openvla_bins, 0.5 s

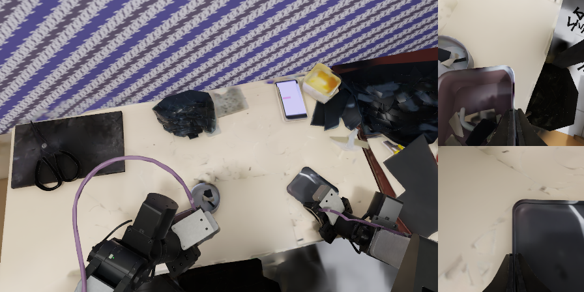R 231 157 866, -62 -27 74, 65 -70 30, 2. L -45 204 724, 53 13 84, 51 73 -44, 1. Camera 875, 0 -40 -92

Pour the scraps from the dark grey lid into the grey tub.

128 128 128 128 128 128 66 136 122 128 107 108 117 0
